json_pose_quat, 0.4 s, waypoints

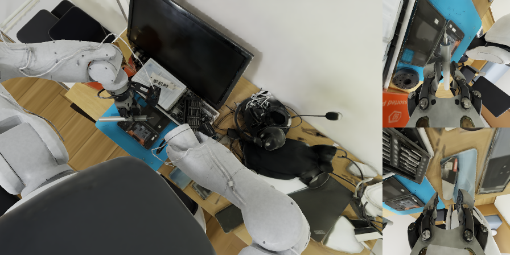R 257 83 48, 1 2 -100, -16 -99 -2, 44. L 201 308 81, -17 -41 -90, -65 -63 41, 18. Camera 203 -11 1010, 14 16 -98, 75 -66 0
{"right": {"position": [0.257, 0.083, 0.048], "rotation": [0.008, -0.997, 0.079, -0.003], "gripper": 0.044}, "left": {"position": [0.201, 0.308, 0.081], "rotation": [0.227, 0.904, -0.363, -0.004], "gripper": 0.018}}

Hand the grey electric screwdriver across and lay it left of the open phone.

{"right": {"position": [0.256, 0.083, 0.040], "rotation": [-0.002, -0.997, 0.080, -0.001]}, "left": {"position": [0.176, 0.342, 0.069], "rotation": [0.158, 0.857, -0.491, -0.005], "gripper": 0.000}}
